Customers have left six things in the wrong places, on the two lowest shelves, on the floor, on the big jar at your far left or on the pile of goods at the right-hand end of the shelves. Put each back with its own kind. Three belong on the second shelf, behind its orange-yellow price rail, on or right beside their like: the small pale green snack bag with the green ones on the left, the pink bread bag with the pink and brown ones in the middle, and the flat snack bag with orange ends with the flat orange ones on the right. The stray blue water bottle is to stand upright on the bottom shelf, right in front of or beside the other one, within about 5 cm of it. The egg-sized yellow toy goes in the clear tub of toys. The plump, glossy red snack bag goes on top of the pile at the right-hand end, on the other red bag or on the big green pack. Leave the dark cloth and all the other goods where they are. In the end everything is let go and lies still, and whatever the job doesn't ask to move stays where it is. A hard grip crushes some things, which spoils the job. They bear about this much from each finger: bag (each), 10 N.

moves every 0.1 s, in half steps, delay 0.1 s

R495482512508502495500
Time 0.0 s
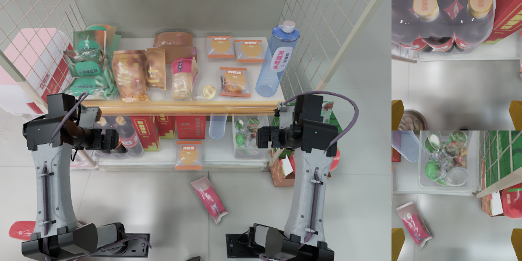C556 R561654341500586552600499501094 L415659345500589545600498503094

R490464523517506491500
R483436541531512486500
R482412549541518483500
R486388555551524484500
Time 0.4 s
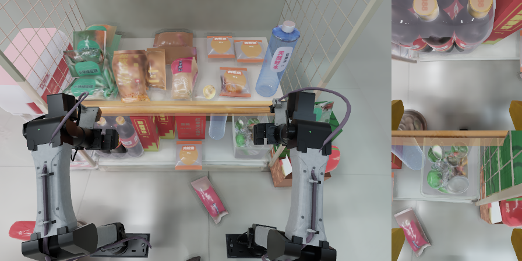C556 R558651346504582558600494502094 L415659345500589545600498503094

R492378556555530486500
R498378558555532488500
R503382560555534492500
R507386563552534496500
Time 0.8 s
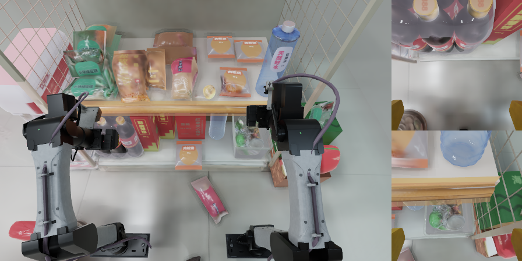C556 R554636358515561577599486492094 L415659345500589545600498503094

R507384561554534498500
R508386555552532500500
R510394547548528504500
R511406537542524505500
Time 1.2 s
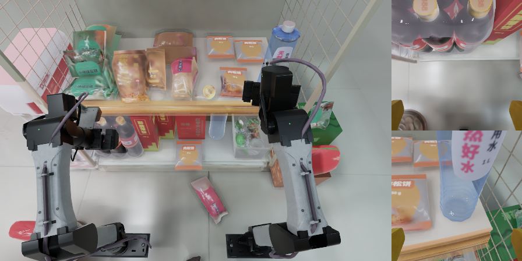C556 R552621371527539588596488476094 L415659345500589545600498503094

R510416529538522505500
R507438513528516504500
R506456500518510503500
R507466492512506505500
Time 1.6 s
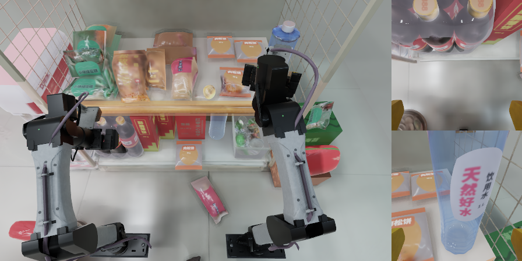C556 R553613377534526591594493467094 L415659345500589545600498503094

R504466494512504505500
R502466494512504505500
R502468494512504505500
R500476494510502503500
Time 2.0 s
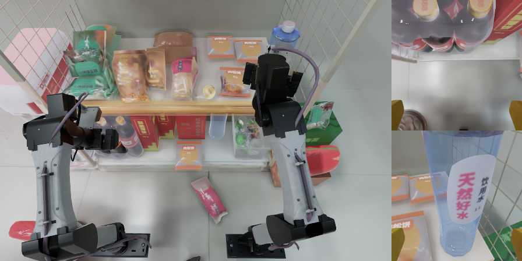C556 R553611377535524590594494465094 L415659345500589545600498503094

R500484496506502502500
R500492496
R500494496
hold
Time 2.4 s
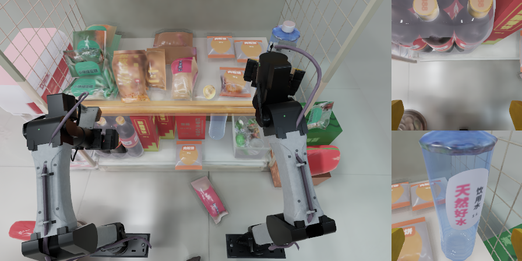C556 R554608376536521591593497464094 L415659345500589545600498503094

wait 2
R508506521
R517512543
R523518566
R530526581
R528524580498494498500
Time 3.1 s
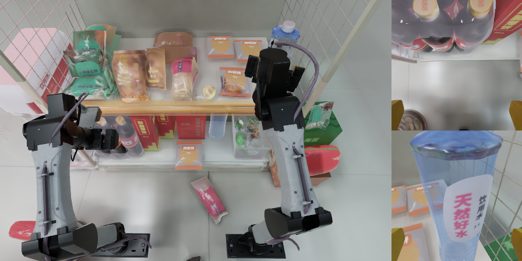C556 R555609381538521590592497462094 L415659345500589545600498503094

R526518574498492498500
R519512560498492498500
R516506549500492498500
R510502531500492498500
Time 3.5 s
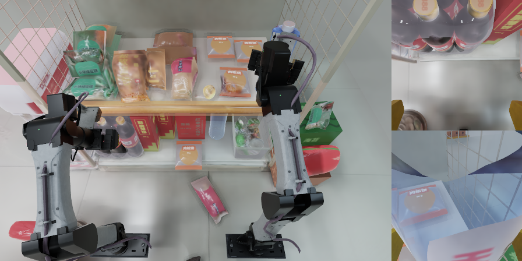C556 R560614394538522590592498462094 L415659345500589545600498503094

R505500518500494498500
R505504514498494496500
R505508512498496496500
R503508512496496496500
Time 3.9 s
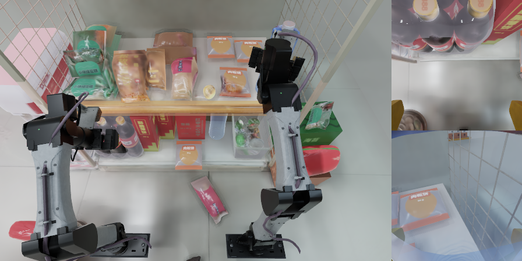C556 R561613396537521591593498463094 L415659345500589545600498503094

R505510512496496498500
R503510510
R503510508
R501512508
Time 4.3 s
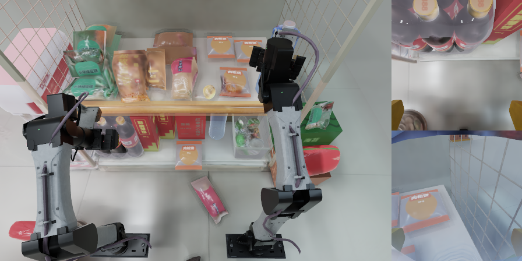C556 R561612396536520591593498464094 L415659345500589545600498503094

R500512506
R500512506
R500510506
R500510506
R500510504
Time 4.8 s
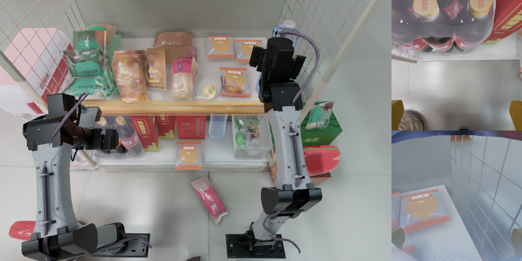C556 R561612397535520591593497465094 L415659345500589545600498503094

R500508502
R500506498
hold
hold
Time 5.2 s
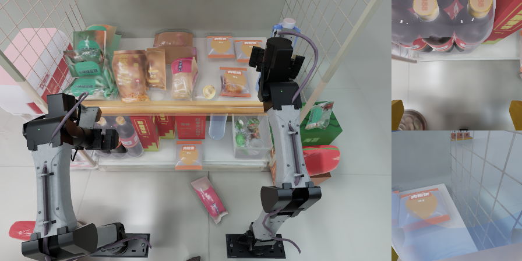C556 R561613397535521591593497465094 L415659345500589545600498503094

hold
hold
hold
hold
R500498496
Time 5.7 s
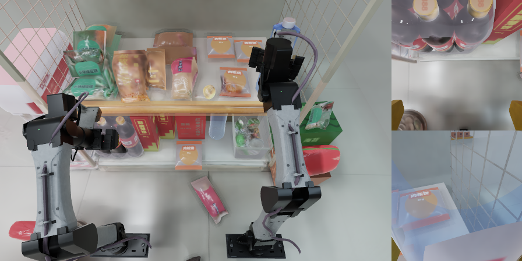C556 R561614398535522591593497465094 L415659345500589545600498503094

R500494496
R500492496
R500492496502500500460
R500492496502500500460
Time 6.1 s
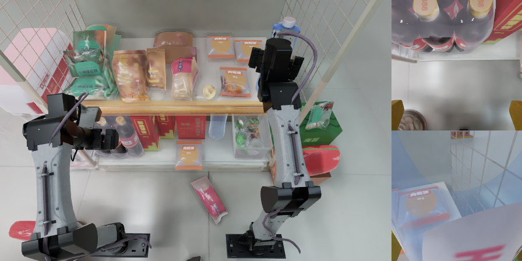C556 R561614398535522591593496464086 L415659345500589545600498503094

R498494496502500500460
R498494496502500500460
R498494496502500500460
R498494496
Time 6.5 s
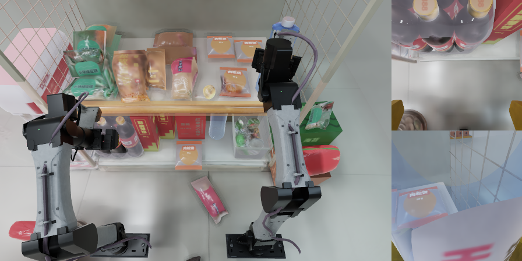C556 R561614398536522591593496464077 L415659345500589545600498503094

R498494496
R497482492
R495468486
R492446477
R492428475
R493430483512502499490
R495432488518502499490
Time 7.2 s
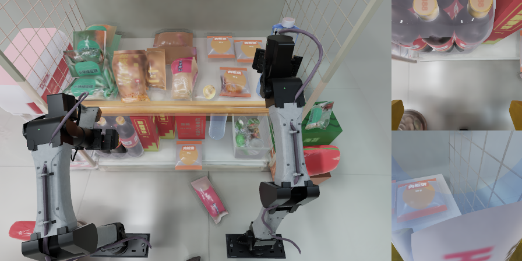C556 R561614395535530589593494465076 L415659345500589545600498503094

R497432486520502500490
R497432486520502500490
R497432486522502500490
R497432484522502500490
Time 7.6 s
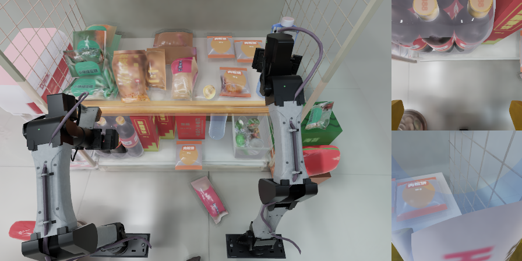C556 R561614395535531588593493465076 L415659345500589545600498503094

R497434484522500500490
R499436484520500500490
R503436482520502500490
R506442480518502501490
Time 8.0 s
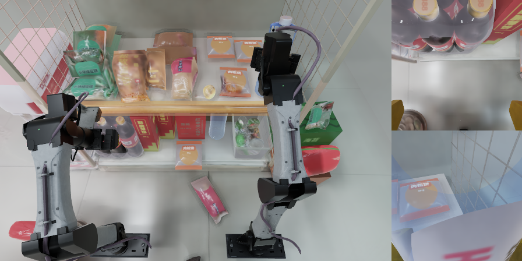C556 R560613396535529589594494466076 L415659345500589545600498503094

R505458482514502501490
R505476486508502501490
R505490488
R505492488
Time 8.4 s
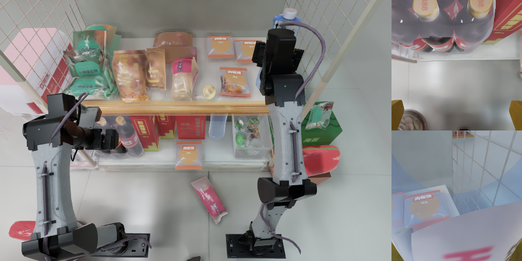C556 R560608396535524591594496465076 L415659345500589545600498503094

R505492488
R501482466
R496470446504500498490
R490464423504498498490
R485464413504496498490
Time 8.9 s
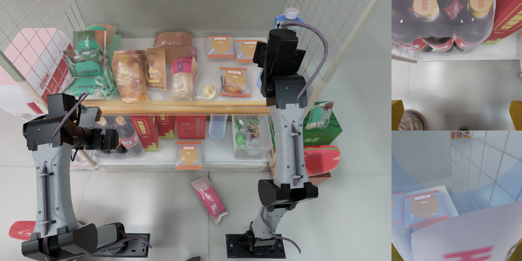C556 R560605392535522591594496465076 L415659345500589545600498503094

R479480406502494498490
R475502410498492496490
R463530413494490498490
R452548418490490497490
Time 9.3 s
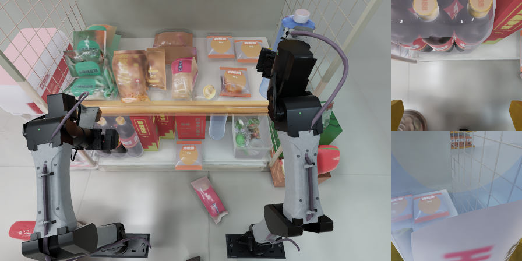C556 R557597372532516593595499468076 L415659345500589545600498503094

R445566432486488499490
R444576446486488499490
R443604463484492499490
R438626477484492499490
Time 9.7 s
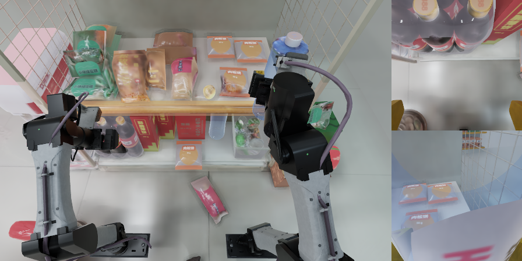C556 R548600355524515596597498476076 L415659345500589545600498503094

R434646493482494499490
R436658503482494497490
R437662511484496497490
R437662511484498495490
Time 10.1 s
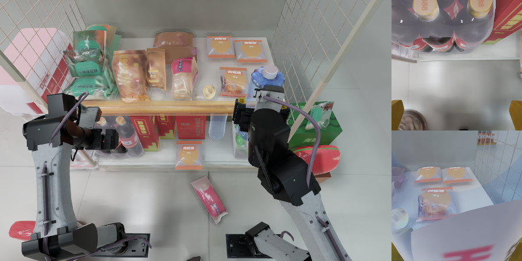C556 R538617348516516597599499484076 L415659345500589545600498503094

R439662507484498495490
R443660506487498493490
R450662504488498493490
R456662503489498491490
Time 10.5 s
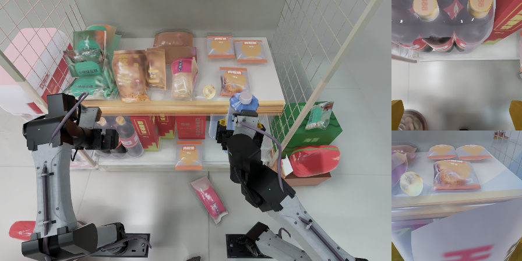C556 R527638347509517598600499491076 L415659345500589545600498503094

R460666505489498491490
R461668507489496489490
R465668507487496489490
R469668508487496487490
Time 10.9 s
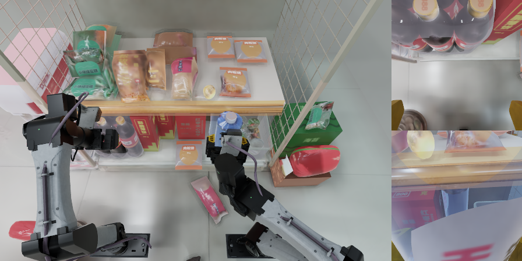C556 R520659347504516599600501495076 L415659345500589545600498503094

R477656516485496487490
R480650525483496483490
R488622545483496483490
R493598566483496483490
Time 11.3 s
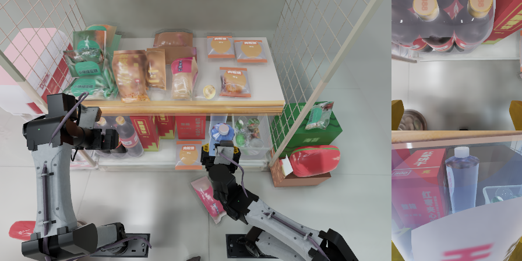C556 R516676350502515599600503497076 L415659345500589545600498503094

R500580578483496483490
R498572580483494485490
R490560583485492487490
R481538587490490493490
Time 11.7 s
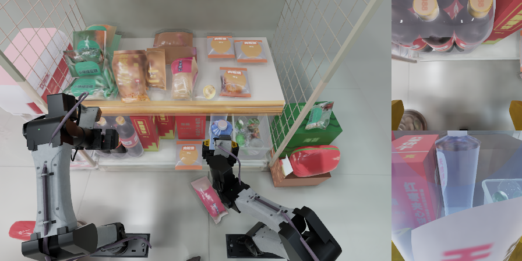C556 R519686361506519598600498495076 L415659345500589545600498503094

R478526577496490498490
R481526563498492498490
R485528545494492496490
R487526537490492493490
